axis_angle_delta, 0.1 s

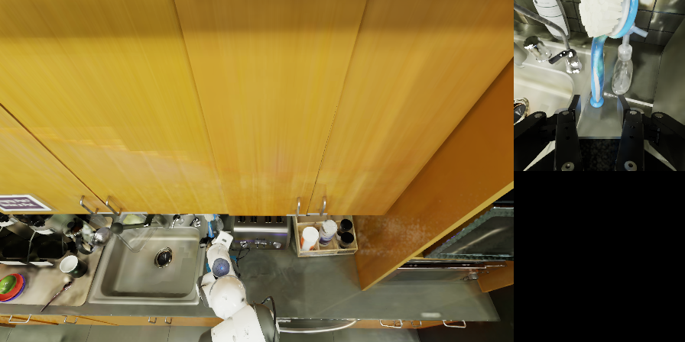R 659 254 287, 67 26 -69, 28 -96 -9, 44. Camera 148 3 1553, 58 2 -82, -2 -100 -3

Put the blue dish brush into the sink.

position: 0.9 1.0 -0.2; rotation: 0.61 -0.74 -0.30 2.1; gripper: 4.4
